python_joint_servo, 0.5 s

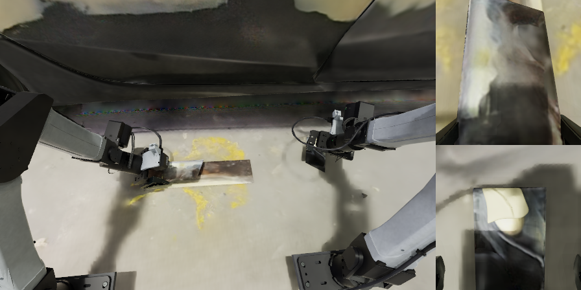R joints -18 116 48 0 0 1, 358 -425 52, 36 -11 -92, -32 -95 -1, 98. L joints -12 130 53 -2 47 74, 308 121 30, -2 -74 -67, -100 1 2, 69. Camera 57 2 670, 47 -8 -88, -8 -100 5
right.servo_j([-0.315, 2.019, 0.843, -0.006, -0.002, 0.021])
right.gripper.move(0.098)
left.servo_j([-0.207, 2.274, 0.929, -0.034, 0.812, 1.283])
left.gripper.move(0.069)

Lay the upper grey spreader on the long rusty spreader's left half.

right.servo_j([-0.314, 2.088, 0.824, 0.083, 0.003, 0.022])
right.gripper.move(0.088)
left.servo_j([-0.226, 2.262, 0.915, -0.015, 0.750, 1.247])
left.gripper.move(0.064)
